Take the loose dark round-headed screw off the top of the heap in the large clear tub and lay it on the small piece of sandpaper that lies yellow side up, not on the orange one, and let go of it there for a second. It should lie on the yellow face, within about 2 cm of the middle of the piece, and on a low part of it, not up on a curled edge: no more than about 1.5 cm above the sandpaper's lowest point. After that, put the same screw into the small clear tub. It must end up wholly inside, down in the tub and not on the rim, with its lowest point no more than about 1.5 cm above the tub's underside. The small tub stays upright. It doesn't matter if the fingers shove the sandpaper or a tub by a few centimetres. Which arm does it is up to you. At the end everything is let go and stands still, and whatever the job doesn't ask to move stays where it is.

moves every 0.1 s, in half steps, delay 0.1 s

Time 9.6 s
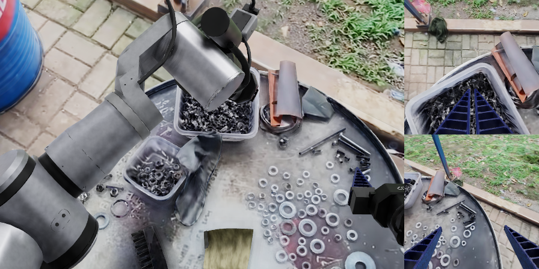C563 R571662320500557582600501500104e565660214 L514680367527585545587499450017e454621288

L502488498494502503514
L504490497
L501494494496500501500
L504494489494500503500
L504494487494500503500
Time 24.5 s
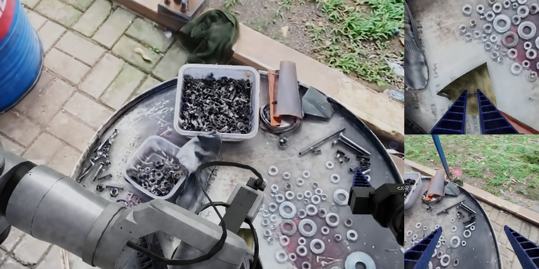C563 R571662320500557582600501500104e565660214 L511687291519592533588499452018e437613291

L492414526
L479410540
L467436554
L462466559
L459486556
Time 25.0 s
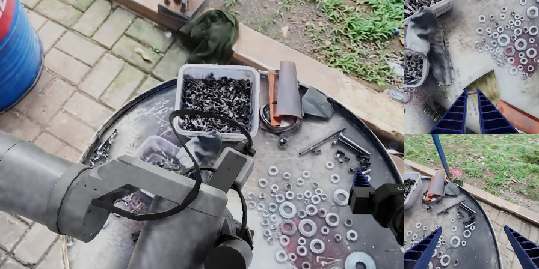C563 R571662320500557582600501500104e565660214 L504671301520592534587499451018e429603291

L457492556500498500490
L455494558
L457496558502498500504
L457498558
L455500558
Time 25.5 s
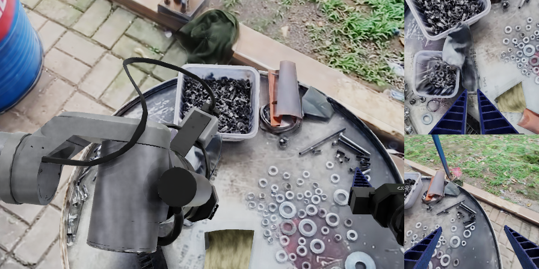C563 R571662320500557582600501500104e565660214 L493670314520592534587499451018e417600288

L455498558
L459516554500498500490
L465530547500498500504
L468536538e488524490
L478522526e493520493
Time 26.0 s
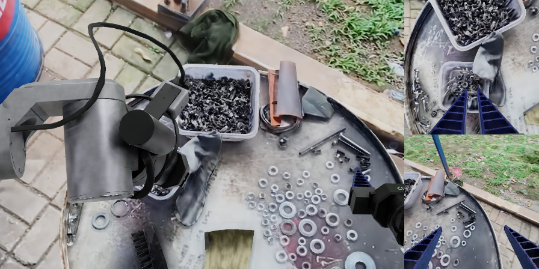C563 R571662320500557582600501500104e565660214 L483675326519592533587499451018e411600285

L492520514500498500490
L501522508
L500526502500500500504
L500522502
L501516504
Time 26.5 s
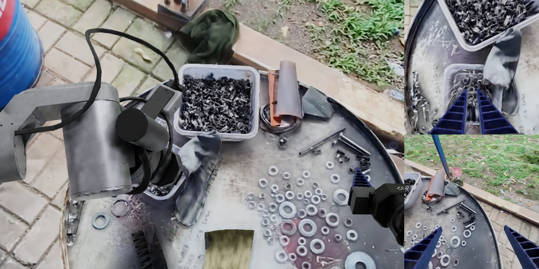C563 R571662320500557582600501500104e565660214 L482681327519592533588499452018e410604284

L501512504
L498512502
L498512502502500500490
L500512502502500500504
L500510502
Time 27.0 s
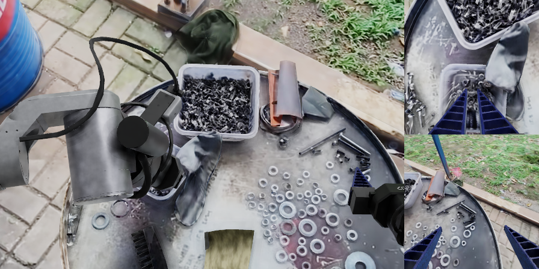C563 R571662320500557582600501500104e565660214 L482685327519592533588499452018e411606283

L500504502
L501500504500500502490
L501498504
L501498504502500500504
L499498504
